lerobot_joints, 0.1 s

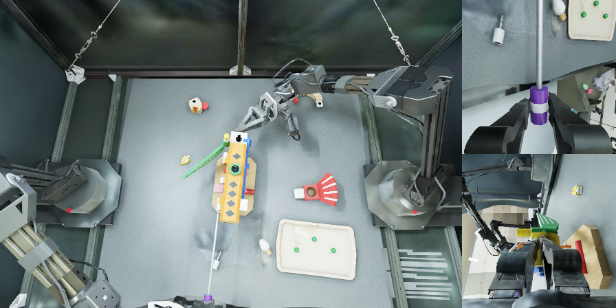R joints -46 35 10 90 81 133, 166 10 124, -64 76 -12, 10 -7 -99, 0. L joints -49 11 13 38 49 23, -275 86 137, 4 -58 -82, -7 -82 57, 16. Camera -146 29 828, 32 1 -95, 1 -100 0
{"right_j1.pos": -45.5, "right_j2.pos": 35.3, "right_j3.pos": 10.2, "right_j4.pos": 89.7, "right_j5.pos": 81.2, "right_j6.pos": 133.3, "right_grip.pos": 0, "left_j1.pos": -48.8, "left_j2.pos": 11.5, "left_j3.pos": 12.8, "left_j4.pos": 37.6, "left_j5.pos": 48.8, "left_j6.pos": 23.1, "left_grip.pos": 26}

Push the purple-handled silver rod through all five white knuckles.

{"right_j1.pos": -45.5, "right_j2.pos": 35.3, "right_j3.pos": 10.2, "right_j4.pos": 89.7, "right_j5.pos": 81.2, "right_j6.pos": 133.3, "right_grip.pos": 0, "left_j1.pos": -48.1, "left_j2.pos": 10.8, "left_j3.pos": 13.8, "left_j4.pos": 37.1, "left_j5.pos": 48.1, "left_j6.pos": 24.2, "left_grip.pos": 0}
